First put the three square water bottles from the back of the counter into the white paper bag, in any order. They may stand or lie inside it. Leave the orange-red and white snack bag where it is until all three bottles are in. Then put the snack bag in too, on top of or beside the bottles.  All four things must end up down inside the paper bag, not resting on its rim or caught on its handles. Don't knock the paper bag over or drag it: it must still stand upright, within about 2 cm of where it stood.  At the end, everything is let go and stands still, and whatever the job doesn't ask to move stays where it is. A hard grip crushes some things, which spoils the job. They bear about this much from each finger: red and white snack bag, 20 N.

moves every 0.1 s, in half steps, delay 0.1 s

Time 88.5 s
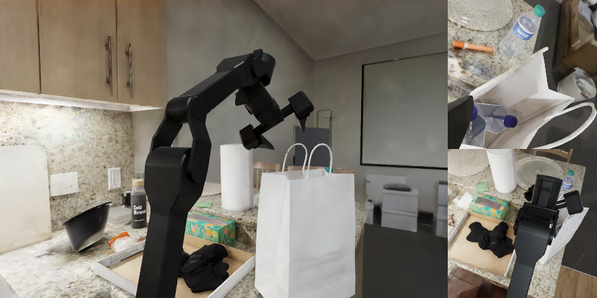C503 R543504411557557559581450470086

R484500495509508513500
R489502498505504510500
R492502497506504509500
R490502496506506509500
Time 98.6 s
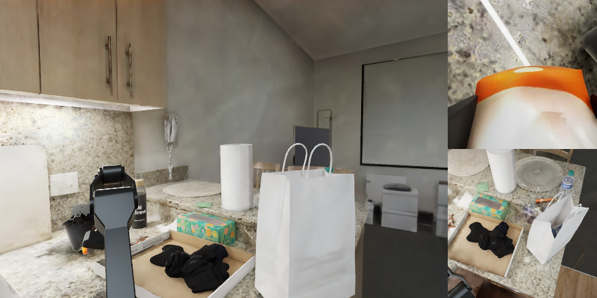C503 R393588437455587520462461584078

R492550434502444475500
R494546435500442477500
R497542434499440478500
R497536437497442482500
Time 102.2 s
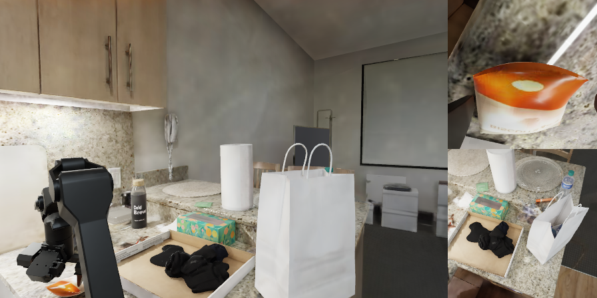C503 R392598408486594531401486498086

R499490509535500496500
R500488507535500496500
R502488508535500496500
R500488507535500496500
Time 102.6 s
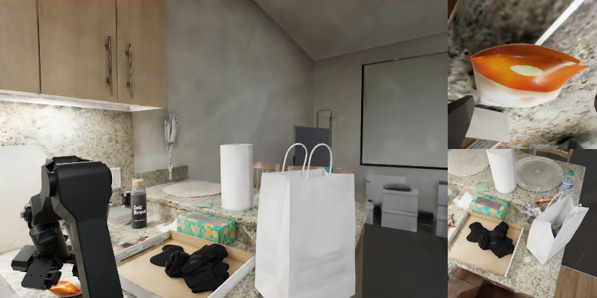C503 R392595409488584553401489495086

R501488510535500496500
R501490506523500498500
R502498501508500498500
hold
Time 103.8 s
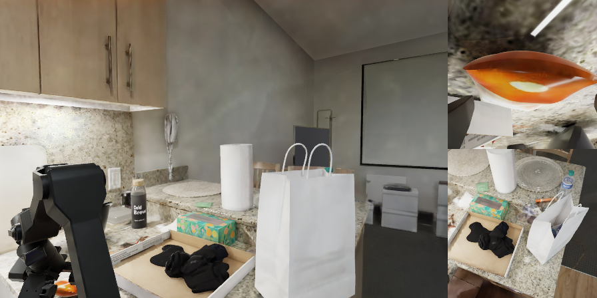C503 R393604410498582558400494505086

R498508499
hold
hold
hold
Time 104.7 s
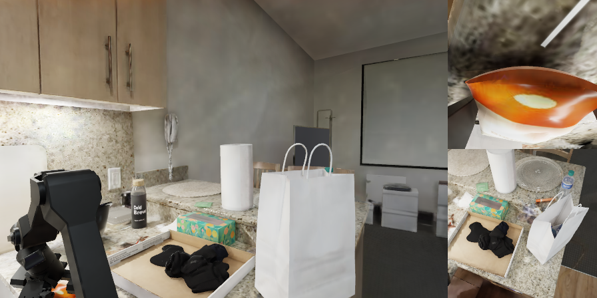C503 R393605410499583556400495507078

hold
hold
hold
R510476499499504502500
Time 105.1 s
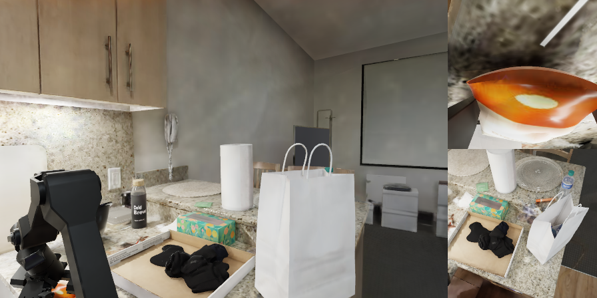C503 R392605410499582557400494507077

R520454498498508503500
R535424501499514509500
R545410500500518512500
R552404497499520513500
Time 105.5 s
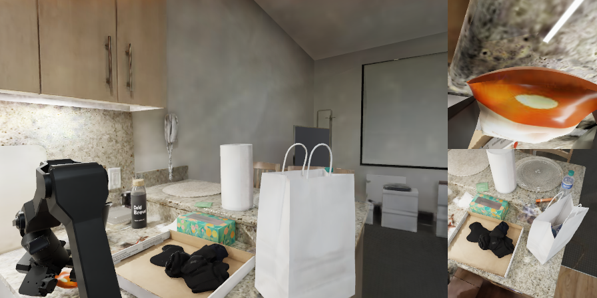C503 R399592410500583556402490515077

R556406497497520512500
R560410498497518512500
R563410497499518513500
R566414497500518514500
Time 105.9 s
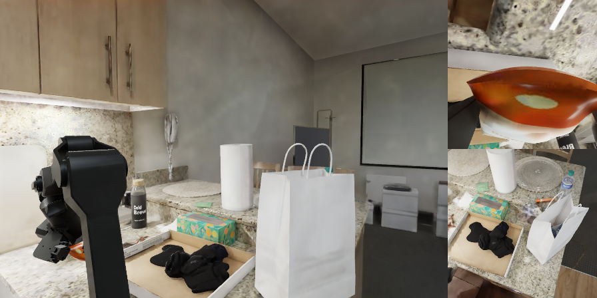C503 R412571409500584555406481529077

R566414497500518514500
R571416495501518513500
R573416494501518513500
R575420493500518514500
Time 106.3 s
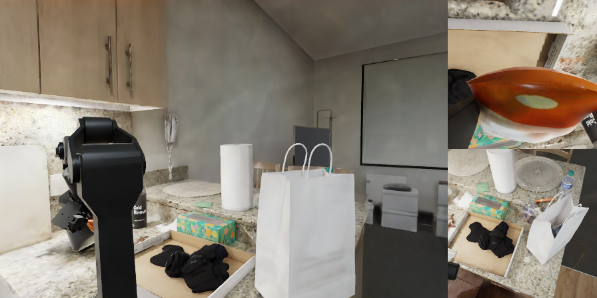C503 R425557408500583555412474539077

R576422491500518514500
R577426490503516514500
R577426487503514514500
R578426485503514514500
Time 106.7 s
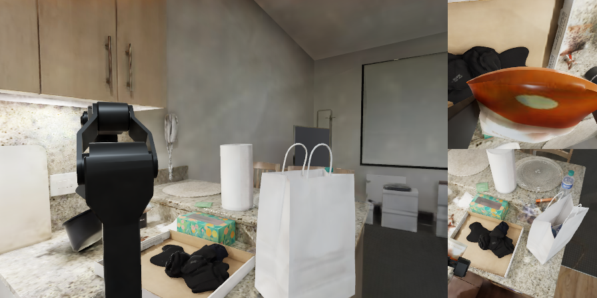C503 R440541406499582557420465549077

R580426482506514513500
R580430477507514511500
R581432476507514511500
R578432473508512510500
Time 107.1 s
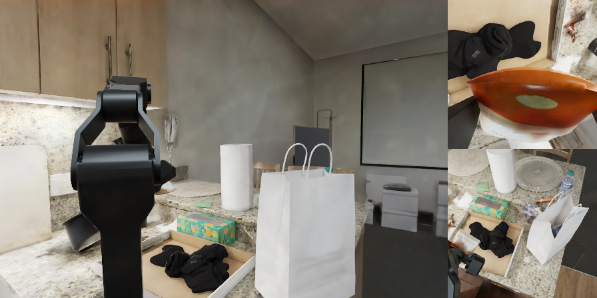C503 R457527402498580560429457555077

R579432472511512509500
R578432466512512507500
R577434464513512506500
R577434461514512504500
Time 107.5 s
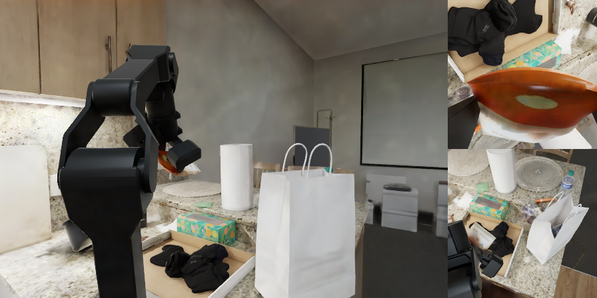C503 R473513396499575566436449558077

R575434460515510502500
R575436455517510499500
R573434451519512496500
R542460470512508496500
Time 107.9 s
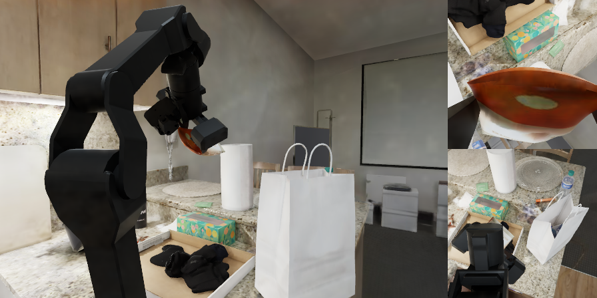C503 R488501387505567574441442556077

R514486490
hold
hold
hold
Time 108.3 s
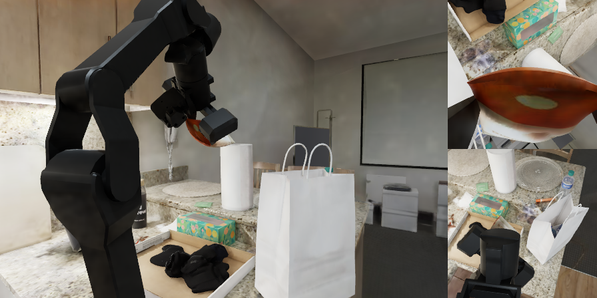C503 R489499385506566575440442556077

hold
R504500505501502503500
R513500513502508508500
R528504527503518514500
R539506539503526521500
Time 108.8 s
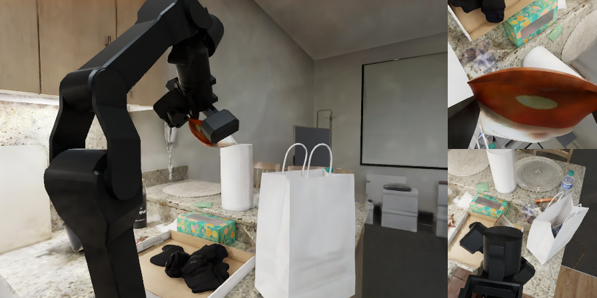C503 R492499388507565575447438558077

R556508547503532525500
R567508551507538530500
R578512556509544534500
R586518559510548537500
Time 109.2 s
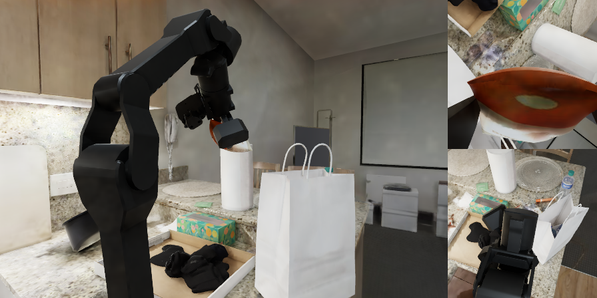C503 R505501398514564575477428566077

R592522556510550540500
R597526552513550539500
R602528545513550539500
R600530539514548537500
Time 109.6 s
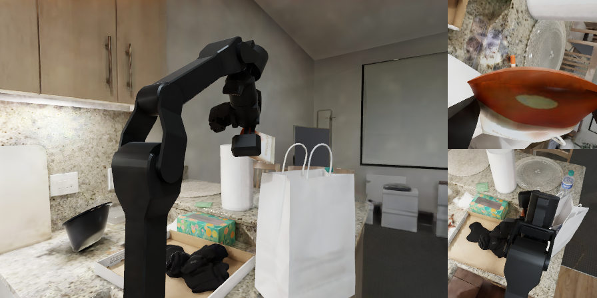C503 R527508409524564573525423559077

R598532531515546536500
R590530526516542531500
R578528518513536527500
R564524514512530522500
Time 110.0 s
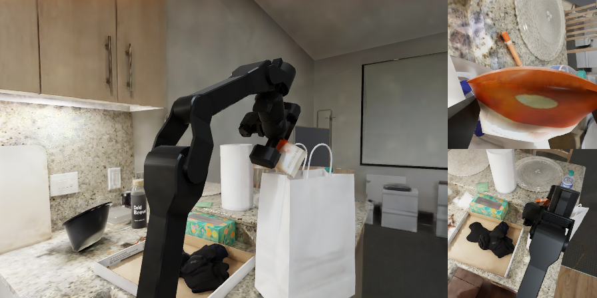C503 R544514414531562572555427540077

R550518508509522515500
R528510504506512509500
R511504502502506504500
hold
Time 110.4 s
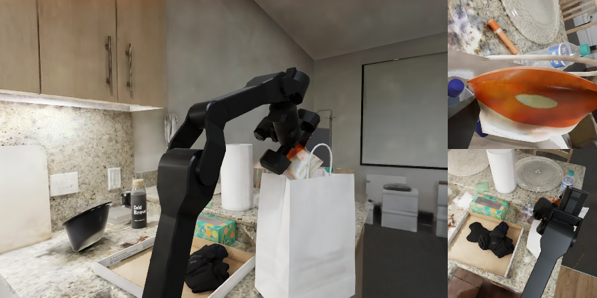C503 R549516415534562571562429532077

hold
hold
hold
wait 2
R501498498500500500510
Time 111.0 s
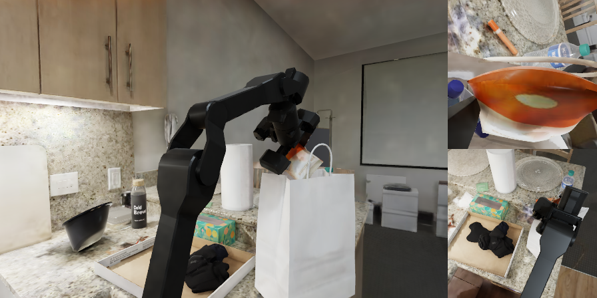C503 R549516415534562571562429532077

R500500500500500500510
R500498500500500500506
hold
hold
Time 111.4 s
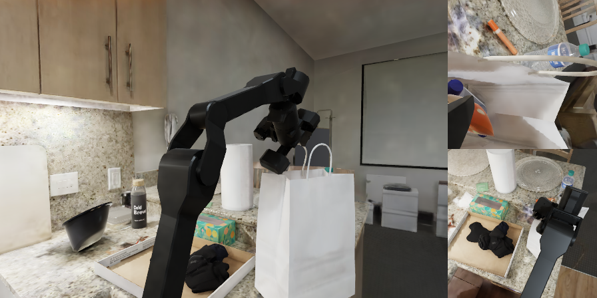C503 R549516415534562571562429532086

hold
hold
hold
hold
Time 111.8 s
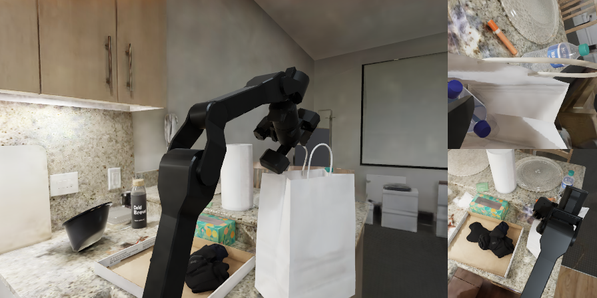C503 R549516415534562571562429532086

hold
hold
hold
hold
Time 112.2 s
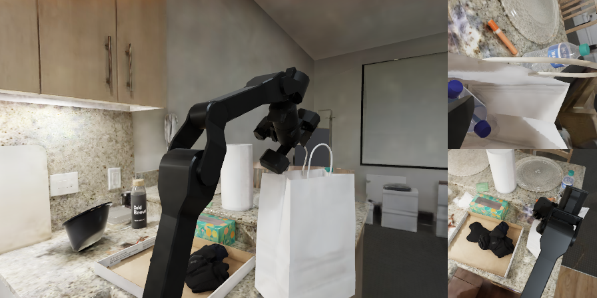C503 R549516415534562571562429532086

R515480472500510493500
R539442418498528480500
R543432402498534477500
R521458440499520487500
R504492486
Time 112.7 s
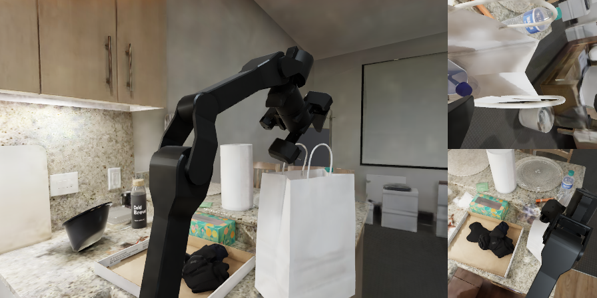C503 R556506401552557563558422523086

hold
hold
hold
hold
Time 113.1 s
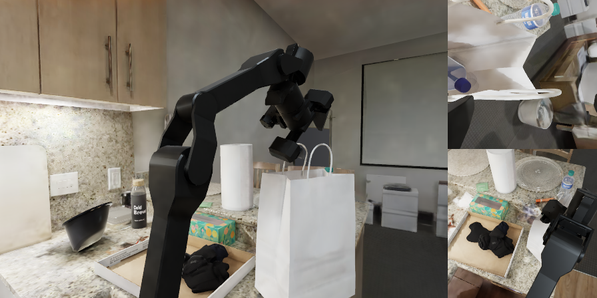C503 R556506401552558563559422523086

hold
hold
hold
hold
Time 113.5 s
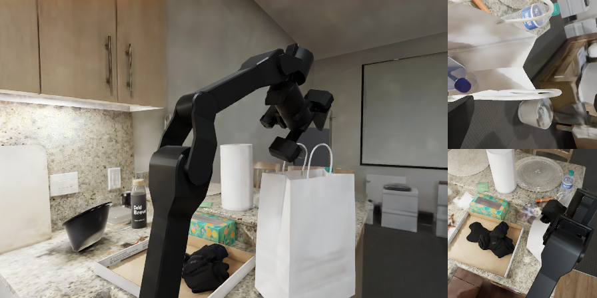C503 R556506401552558563559422523086

hold
hold
hold
hold
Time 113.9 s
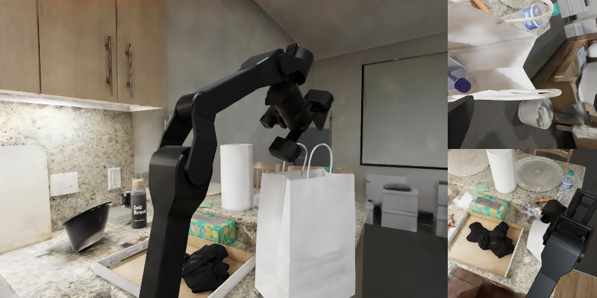C503 R556506401552558563559422523086

hold
hold
hold
hold
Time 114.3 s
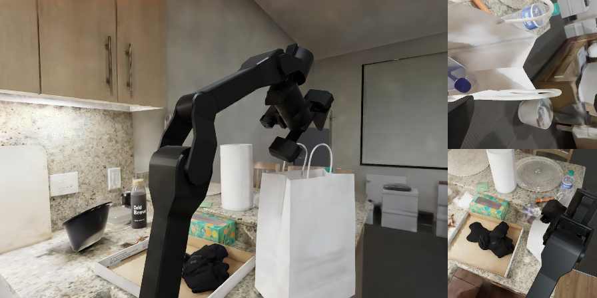C503 R556506401552558563559422523086

done
